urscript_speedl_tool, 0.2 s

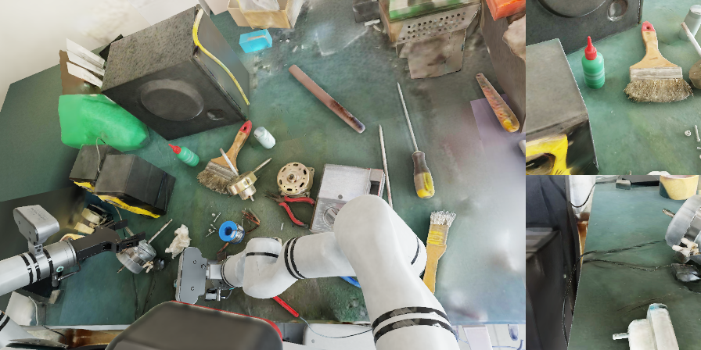R -468 711 80, -77 64 -1, -1 0 100, 34. L -595 584 188, 29 82 49, 86 0 -51, 64. Camera 731, -37 84 39, 91 40 0

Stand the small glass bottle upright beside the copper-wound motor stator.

speedl(in_tool([0.000, 0.000, 0.000, 0.00, 0.02, -0.01]), a=5) # right
rq_move(114) # right
speedl(in_tool([0.000, 0.000, 0.000, 0.00, 0.00, 0.00]), a=5) # left
rq_move(0) # left
